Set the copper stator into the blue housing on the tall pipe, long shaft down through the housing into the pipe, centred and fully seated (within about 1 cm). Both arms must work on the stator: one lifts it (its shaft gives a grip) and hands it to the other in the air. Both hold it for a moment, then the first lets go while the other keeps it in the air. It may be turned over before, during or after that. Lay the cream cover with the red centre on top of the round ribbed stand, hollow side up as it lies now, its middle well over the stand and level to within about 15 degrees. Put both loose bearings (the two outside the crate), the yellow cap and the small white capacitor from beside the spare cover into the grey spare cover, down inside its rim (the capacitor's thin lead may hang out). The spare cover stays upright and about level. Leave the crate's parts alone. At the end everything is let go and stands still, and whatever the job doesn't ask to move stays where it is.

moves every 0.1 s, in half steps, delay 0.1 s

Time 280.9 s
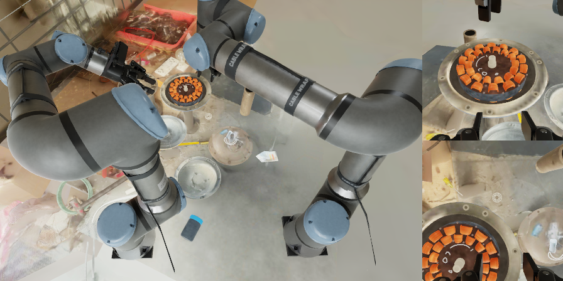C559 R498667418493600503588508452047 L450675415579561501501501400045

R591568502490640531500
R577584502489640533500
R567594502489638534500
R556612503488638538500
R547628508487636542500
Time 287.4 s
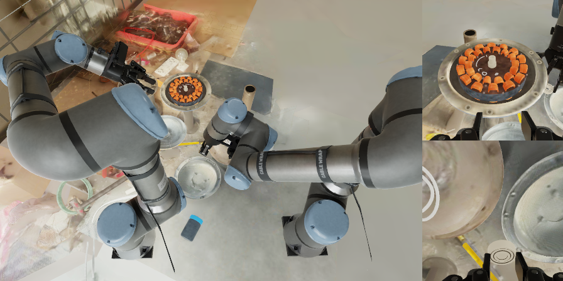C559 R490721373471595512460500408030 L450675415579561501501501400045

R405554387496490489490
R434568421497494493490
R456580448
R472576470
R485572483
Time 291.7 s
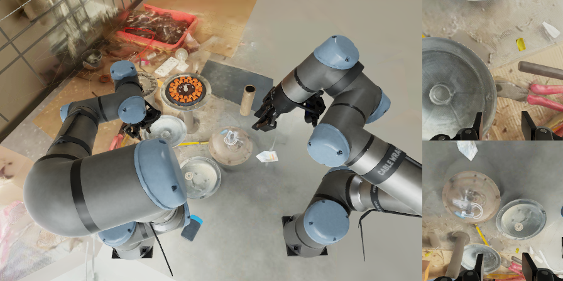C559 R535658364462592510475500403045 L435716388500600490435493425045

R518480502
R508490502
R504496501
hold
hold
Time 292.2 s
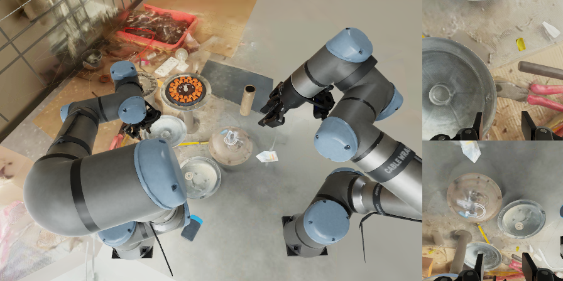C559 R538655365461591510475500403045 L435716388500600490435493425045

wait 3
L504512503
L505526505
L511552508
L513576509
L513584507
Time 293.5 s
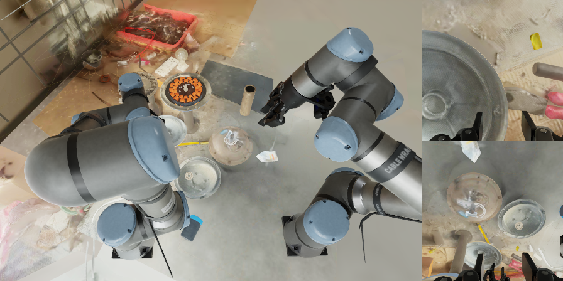C559 R538655365461591510475500403045 L437731389500600490435493425045

L502520498500500500460
L502512498500500500460
L502506500500500500460
L502504500
L500502500500500500464
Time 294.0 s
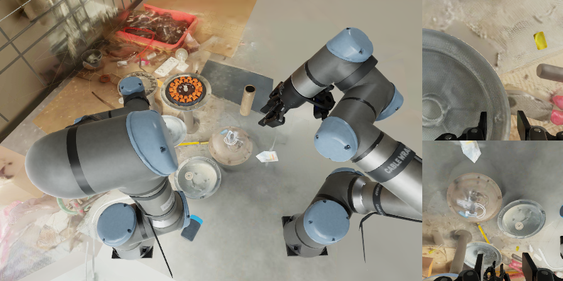C559 R538655365461591510475500403045 L437734389500600490435493424028

L500502498500500500481
L500500498500500500483
L500500498500500500483
L500500498500500500483
L498484498
L498470498
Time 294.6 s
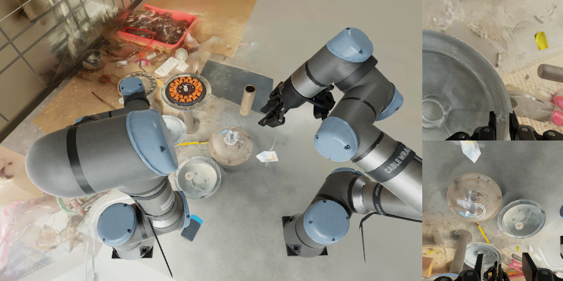C559 R538655365461591510475500403045 L437734389500600490435493425017

L482442490
L462418484
L428402465
L397392446
L373386431
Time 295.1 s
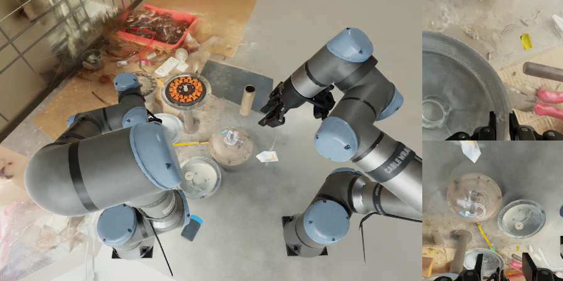C559 R538655365461591510475500403045 L433726387500599490435493425017

L359382422
L367362430
L379344441
L415322468
L445304491
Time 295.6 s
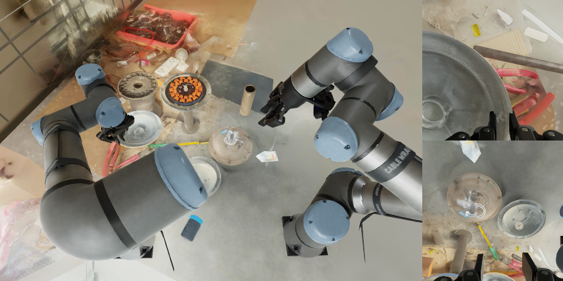C559 R538655365461591510475500403045 L414707377500600490435493425017

L470324535
L488350569
L497396622
L505436664
L508468698
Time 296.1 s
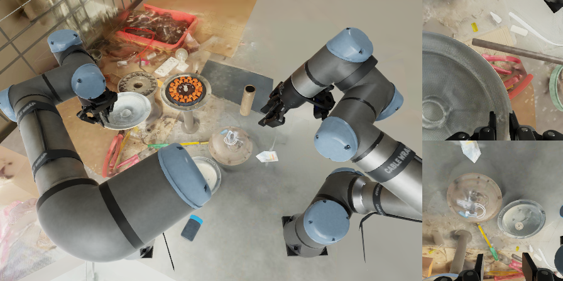C559 R538655365461591510475500403045 L409684383500600490435493425017

L512488719
L513500715
L513506705
L512516662
L509526624
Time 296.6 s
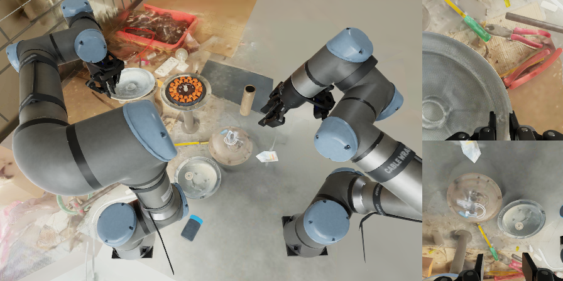C559 R538655365461591510475500403045 L410681413500599490435492425017

L507536583
L507544555
L506546532
L504546519
L504536509
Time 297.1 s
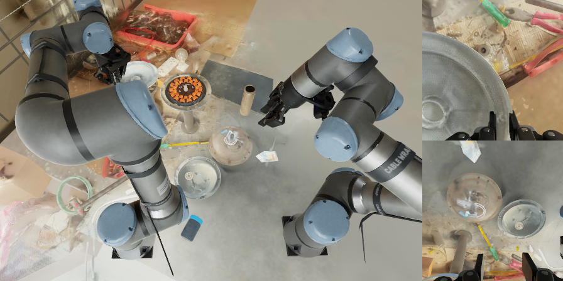C559 R538655365461591510475500403045 L411687426500600490435493425017

L503524505
L502512502500500500528
L500504502500500500528
L500502500500500500528
L500502500500500500528
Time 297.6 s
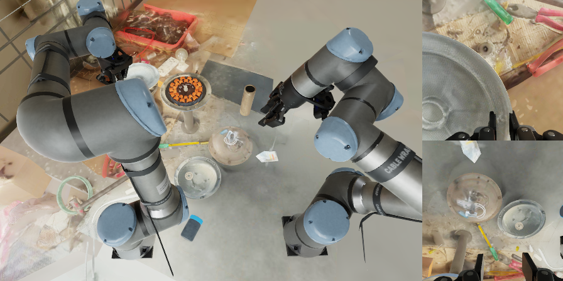C559 R538655365461591510475500403045 L412691427500600490435493424018

L500500500500500500526
L500500500500500500509
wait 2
L500486502
L502472502
L496444507500502500500
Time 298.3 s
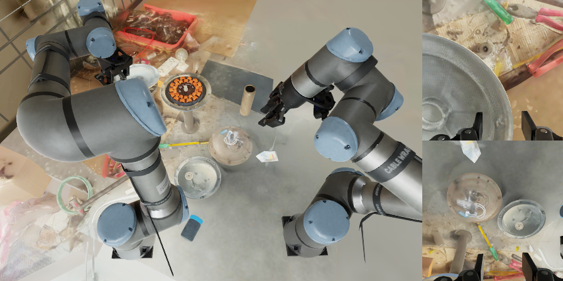C559 R538655365461591510475500403045 L412691427500600490435493424046

L494418511500504500500
L476420516502516500500
L459432520504526501500
L427462526508546502500
L400488530512562502500
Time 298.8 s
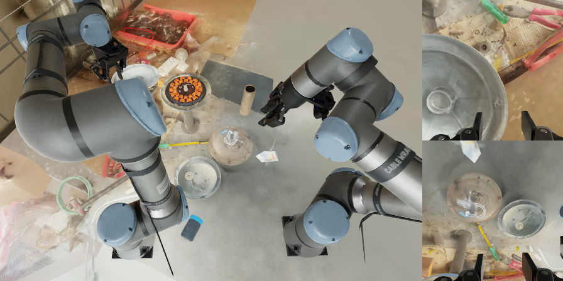C559 R538655365461591510475500403045 L409681429500600491431493428046

L378510536514576501500
L361522541516584501500
L359532542516590501500
L361540543516592501500
L377548542516594501500
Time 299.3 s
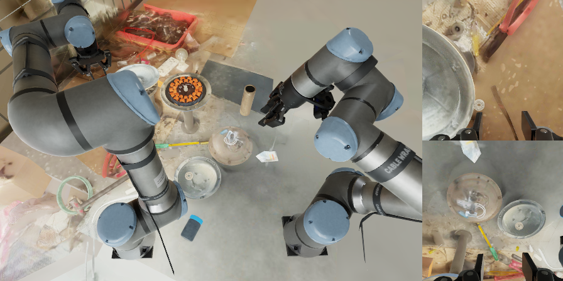C559 R538655365461591510475500403045 L392682434497600499409497459046

L393554543516594499500
L422566543515594497500
L444574546515594495500
L472586545514594493500
L497596546514594493500
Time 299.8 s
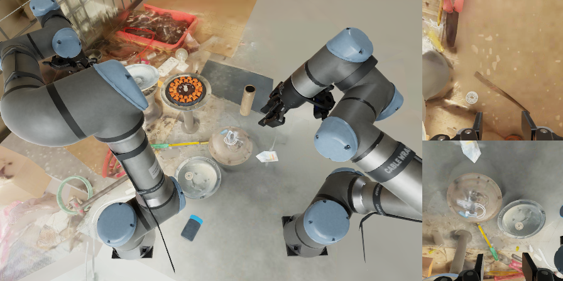C559 R538655365461591510475500403045 L378691440500600508400499507046

L525608546514594491500
L548616547512594490500
L564622546513594488500
L576626546513594488500
L575618542511588488500
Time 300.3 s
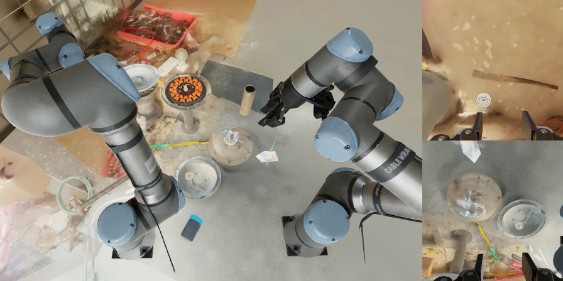C559 R538655365461591510475500403045 L381707447510599512415502553046

L572610537510582490500
L557588530508564491500
L544568523506550493500
L530544514503532495500
L519526508503520496500
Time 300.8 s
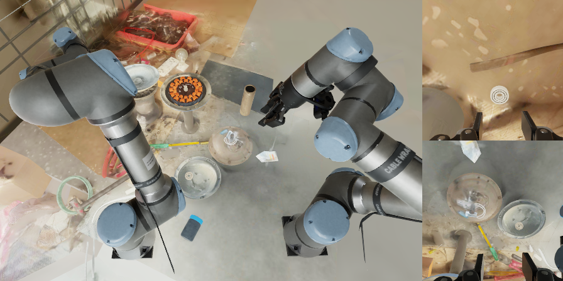C559 R538655365461591510475500403045 L390722452520597511442503581046

L509514506502510498500
L503506505
L502504502
hold
hold
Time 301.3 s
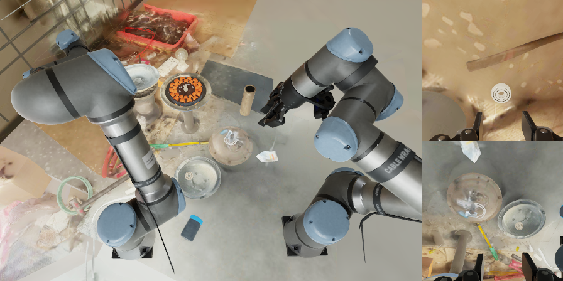C559 R538655365461591510475500403045 L392724453521597511447502585046

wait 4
L502510502
L502520502
L505546507
L506568509
L506572509
L508572510
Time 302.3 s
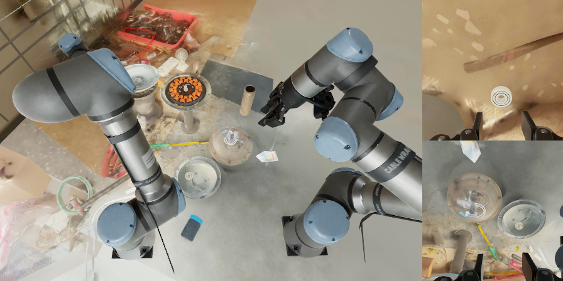C559 R538655365461591510475500403045 L393729454521597511447502585046

L509564508
L509558508
L509550506
L507542506
L505530503
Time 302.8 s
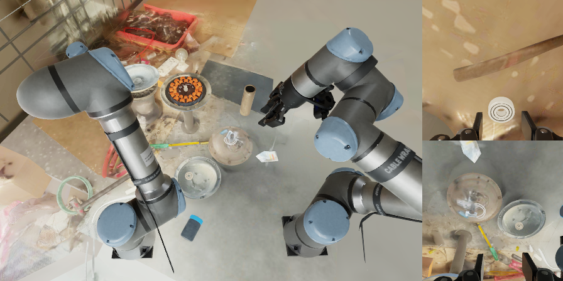C559 R538655365461591510475500403045 L394738455521597511447502585046

L504520503
L502512500500500500460
L502506500500500500460
L502504500500500500460
hold
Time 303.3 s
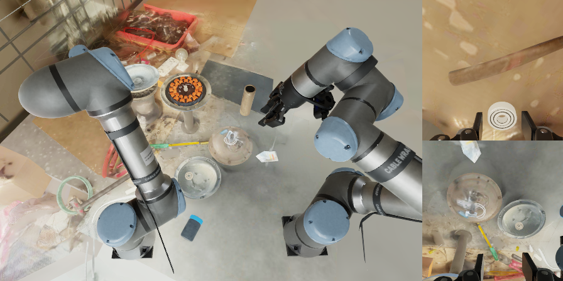C559 R538655365461591510475500403045 L394741456521597511447502585041

L500500500500500500464
L500496498500500500470
L500496500500500500470
L500496500500500500469
L500496500
L500496500
L500496500
L500496498
L498496500
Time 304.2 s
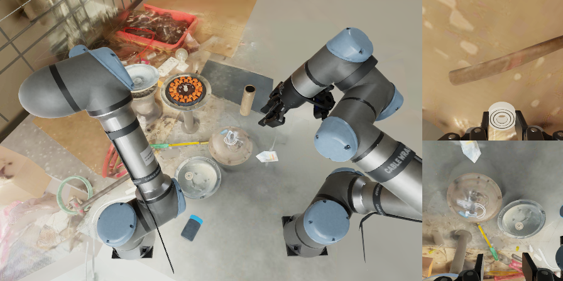C559 R538655365461591510475500403045 L395741455521597511447502585031

L498496500
hold
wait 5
L498488500
L495474497
L488440487
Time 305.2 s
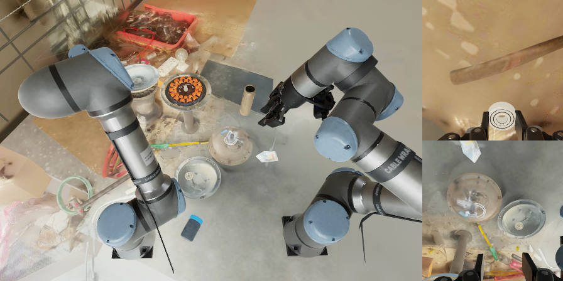C559 R538655365461591510475500403045 L394741455521597511447502585031

L480408480
L472390445
L469384414498500502490
L470398365
L473418325497500505490
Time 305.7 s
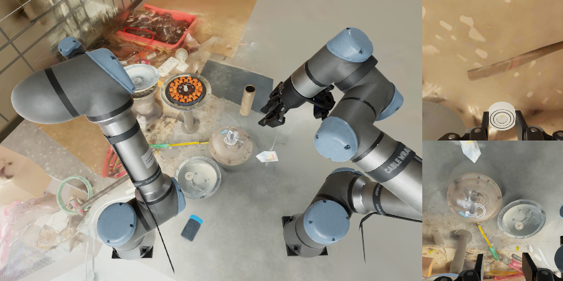C559 R538655365461591510475500403045 L391728450521597511447502585031

L495438297497500505490
L516452281496500507490
L560470286494500509490
L597482295494500509490
L636496316494500509490
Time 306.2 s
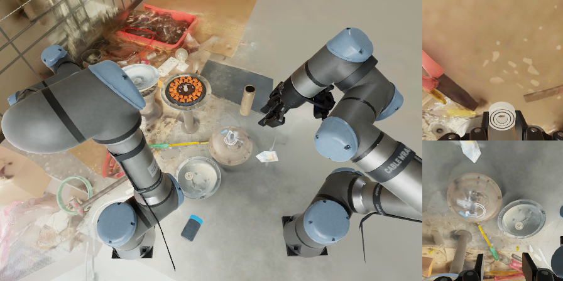C559 R538655365461591510475500403045 L391718421518598509447502585031

L663504333494500509490
L681510345494500511490
L689514353494500511490
L695516356494500511490
L694518358496500511490
